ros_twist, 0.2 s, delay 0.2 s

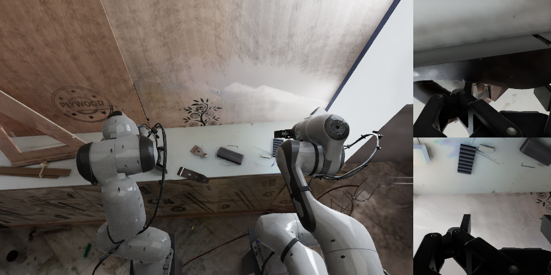R 351 -331 390, 49 2 -87, 2 100 3, 89. L 524 360 46, 7 -8 -99, 66 75 -2, 80. Camera -154 20 1229, 52 -2 -85, -6 -100 -2

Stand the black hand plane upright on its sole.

right_twist: {linear: {x: 0.000, y: 0.000, z: 0.000}, angular: {x: 0.00, y: 0.00, z: 0.00}}
right_gripper: {position: 0.089}
left_twist: {linear: {x: -0.033, y: 0.017, z: 0.001}, angular: {x: 0.00, y: 0.01, z: 0.44}}
left_gripper: {position: 0.080}
